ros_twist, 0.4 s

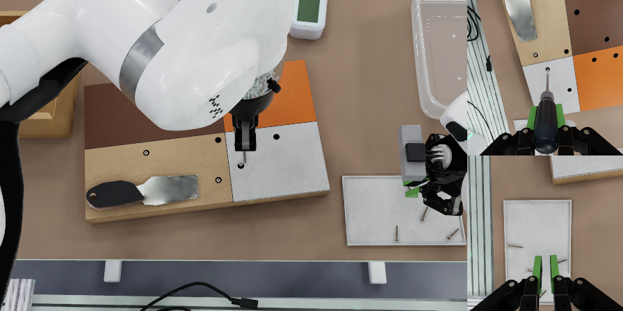R 372 -278 89, -2 30 -95, 100 4 -1, 14. L 426 5 216, 0 0 -100, 100 2 0, 27. Camera 153 0 856, 34 3 -94, 1 -100 -3

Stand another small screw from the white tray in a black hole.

right_twist: {linear: {x: -0.030, y: -0.175, z: -0.046}, angular: {x: -0.34, y: 0.09, z: -1.29}}
right_gripper: {position: 0.015}
left_twist: {linear: {x: -0.001, y: -0.001, z: -0.002}, angular: {x: 0.00, y: 0.00, z: 0.00}}
left_gripper: {position: 0.000}
